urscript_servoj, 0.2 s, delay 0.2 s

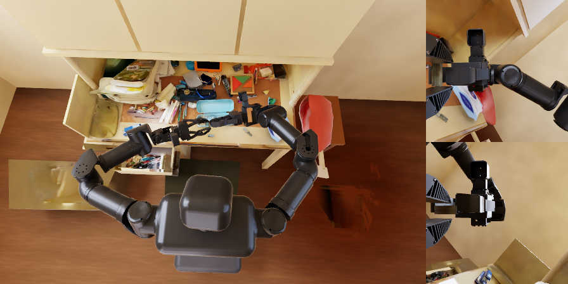R joints 96 -140 -80 -75 -105 28 73, 444 -9 223, -31 95 8, 59 26 -76, 20. L joints 112 114 94 -115 29 -20 -10, 430 15 235, 30 -95 -9, -75 -18 -64, 32. Camera 27 -21 1231, 30 1 -95, 3 -100 0
servoj([1.6678, -2.4485, -1.4022, -1.3171, -1.8359, 0.4868, 1.2783]) # right
rq_move(201) # right
servoj([1.9550, 1.9877, 1.6385, -2.0129, 0.5023, -0.3440, -0.1729]) # left
rq_move(170) # left

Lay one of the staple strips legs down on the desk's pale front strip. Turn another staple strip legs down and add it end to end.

servoj([1.6677, -2.4460, -1.4057, -1.3311, -1.8443, 0.4873, 1.2641]) # right
rq_move(199) # right
rq_move(198) # left
